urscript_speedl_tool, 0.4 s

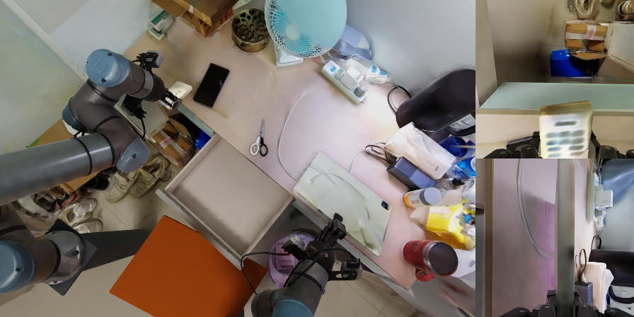R 275 766 2, 55 50 67, 33 -86 38, 17. L -211 784 389, 22 94 26, -76 0 65, 48. Camera 874, 0 97 23, 100 0 0

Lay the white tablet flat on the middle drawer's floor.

speedl(in_tool([-0.001, 0.043, -0.026, 0.00, 0.00, 0.00]), a=5) # right
rq_move(255) # right
speedl(in_tool([0.000, 0.000, 0.000, 0.00, 0.00, 0.00]), a=5) # left
rq_move(232) # left
